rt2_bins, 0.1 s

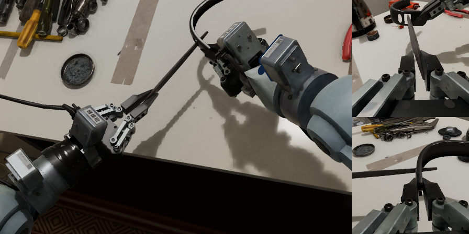R 530 -33 86, 58 71 -40, 78 -63 1, 8. L 448 50 88, 76 -60 -26, -64 -75 -17, 9. Camera 149 -202 713, 37 29 -88, 11 -96 -27

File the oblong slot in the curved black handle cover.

0 128 128 128 128 128 128 255 136 122 128 128 128 128 255
